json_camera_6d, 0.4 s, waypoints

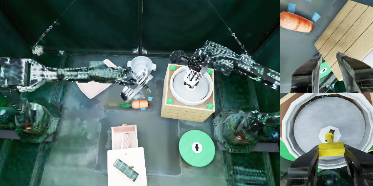R 221 -51 801, 1 41 91, 54 -77 34, 42. L 28 0 847, 48 28 83, 69 -71 -16, 27. Camera 927, 1 -41 -91
{"right": {"position": [0.221, -0.051, 0.801], "rotation": [-0.843, -0.486, 0.229, 0.537, -0.770, 0.345], "gripper": 0.042}, "left": {"position": [0.028, 0.000, 0.847], "rotation": [-0.540, -0.651, 0.534, 0.690, -0.705, -0.163], "gripper": 0.027}}

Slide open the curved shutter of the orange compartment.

{"right": {"position": [0.219, -0.050, 0.800], "rotation": [-0.531, -0.769, 0.358, 0.848, -0.486, 0.214], "gripper": 0.000}, "left": {"position": [0.034, -0.006, 0.830], "rotation": [-0.296, -0.826, 0.479, 0.728, -0.520, -0.447], "gripper": 0.027}}
